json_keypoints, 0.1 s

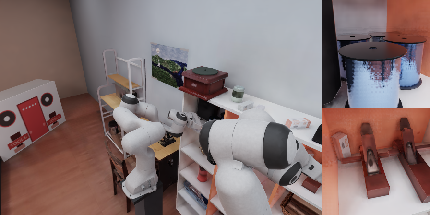R 468 -291 216, 69 -19 -70, -26 -97 0, 55. L 600 398 66, 79 -54 -30, -57 -83 0, 78. Camera -411 -365 842, 54 70 -47, 79 -61 0
{"right": {"points": [384.7, -268.2, 300.0, 477.5, -254.7, 216.2, 458.1, -327.0, 216.6]}, "left": {"points": [505.9, 462.3, 102.1, 572.7, 357.4, 65.9, 627.9, 437.9, 65.7]}}

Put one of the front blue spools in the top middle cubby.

{"right": {"points": [384.5, -268.6, 300.1, 477.2, -255.2, 216.3, 457.9, -327.3, 216.6]}, "left": {"points": [542.0, 437.4, 88.1, 612.1, 333.5, 55.2, 665.5, 415.7, 55.4]}}
